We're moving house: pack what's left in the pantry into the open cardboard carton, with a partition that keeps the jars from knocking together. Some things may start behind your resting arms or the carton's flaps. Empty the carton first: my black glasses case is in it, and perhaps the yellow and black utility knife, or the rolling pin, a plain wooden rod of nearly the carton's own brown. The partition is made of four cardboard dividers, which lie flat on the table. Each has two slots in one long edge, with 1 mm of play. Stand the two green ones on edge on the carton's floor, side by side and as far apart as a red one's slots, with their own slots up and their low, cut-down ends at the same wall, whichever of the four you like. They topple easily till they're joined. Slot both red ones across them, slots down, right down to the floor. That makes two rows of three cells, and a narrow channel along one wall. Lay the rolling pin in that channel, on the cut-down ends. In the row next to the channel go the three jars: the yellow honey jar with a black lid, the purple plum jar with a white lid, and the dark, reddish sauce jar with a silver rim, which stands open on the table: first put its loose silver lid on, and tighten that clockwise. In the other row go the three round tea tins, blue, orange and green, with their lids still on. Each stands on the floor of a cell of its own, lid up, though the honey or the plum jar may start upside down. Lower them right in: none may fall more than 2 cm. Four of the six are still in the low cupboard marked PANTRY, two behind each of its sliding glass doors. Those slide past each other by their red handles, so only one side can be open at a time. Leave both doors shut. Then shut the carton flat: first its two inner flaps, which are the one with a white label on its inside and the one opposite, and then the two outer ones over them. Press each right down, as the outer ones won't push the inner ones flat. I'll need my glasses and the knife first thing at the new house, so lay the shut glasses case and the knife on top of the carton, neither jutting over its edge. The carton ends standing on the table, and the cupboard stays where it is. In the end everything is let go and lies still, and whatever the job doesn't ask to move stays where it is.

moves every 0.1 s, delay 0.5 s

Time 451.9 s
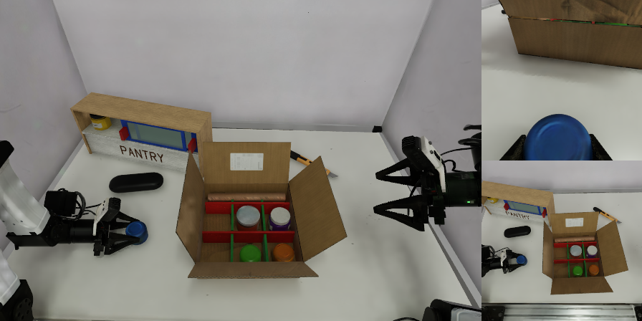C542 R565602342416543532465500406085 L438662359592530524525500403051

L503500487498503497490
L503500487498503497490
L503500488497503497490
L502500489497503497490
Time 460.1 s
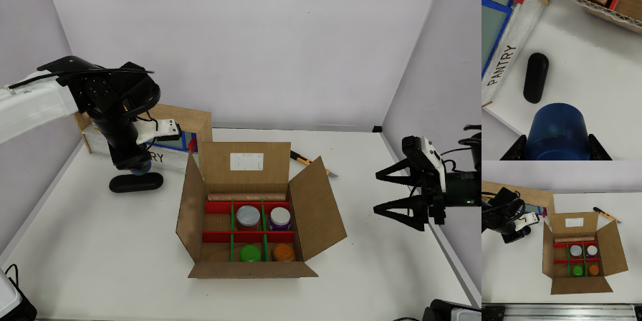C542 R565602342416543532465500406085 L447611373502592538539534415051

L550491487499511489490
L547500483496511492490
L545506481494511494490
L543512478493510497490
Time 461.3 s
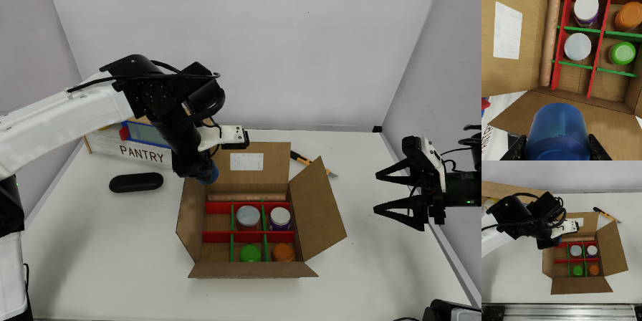C542 R565602342416543532465500406085 L485611360524594526516522404051

L504524480492503507490
L503525481492503506490
L501526483493502506490
L500524485493502506490
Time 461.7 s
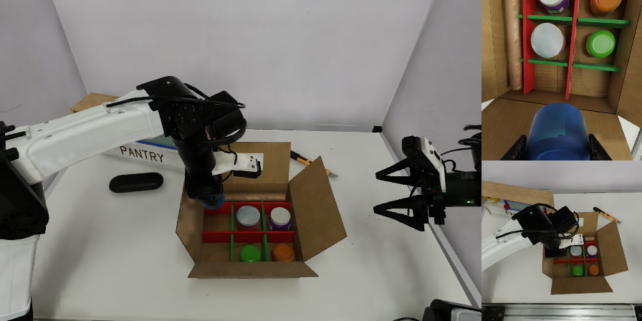C542 R565602342416543532465500406085 L488621354515598515509514401051

L500527487494502505490
L500526489495502504490
L500524491496501502490
L502519493497501501490
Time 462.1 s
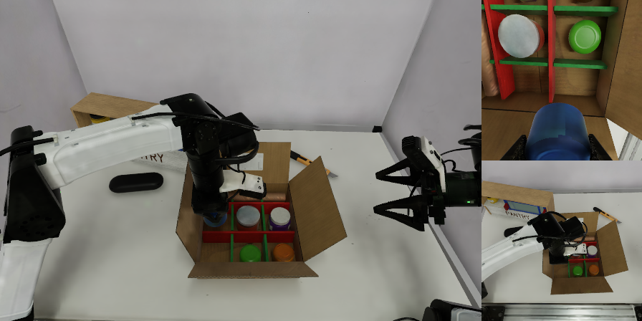C542 R565602342416543532465500406085 L489628349508599508505508400051

L503517495
L502516495
L500517494497501501490
L500516494497500501490
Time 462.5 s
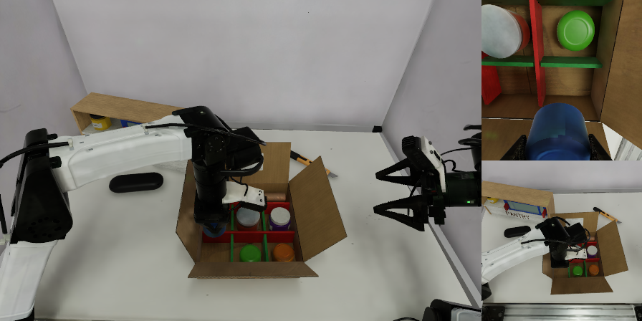C542 R565602342416543532465500406085 L488635346501600504503504400051

L500513494
L500512494
L500511494
L502507495
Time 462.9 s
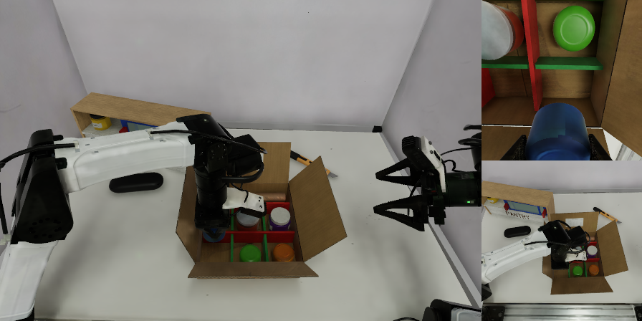C542 R565602342416543532465500406085 L488638346500600504503504400051

L502506495
L501506495
L501506495
L501505495
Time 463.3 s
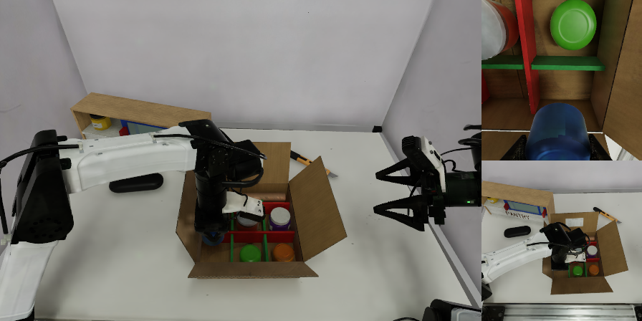C542 R565602342416543532465500406085 L488641345499600503503503400051

L501502497
hold
hold
hold
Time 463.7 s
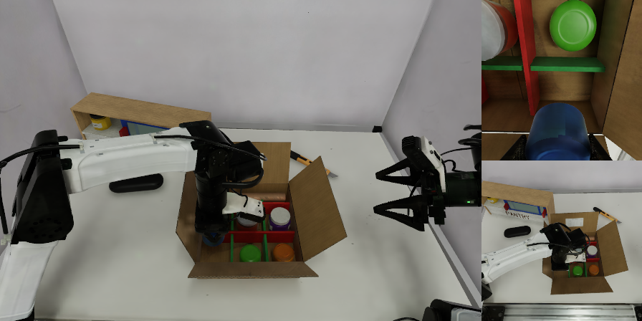C542 R565602342416543532465500406085 L488642345499600502503502400051

hold
hold
hold
hold
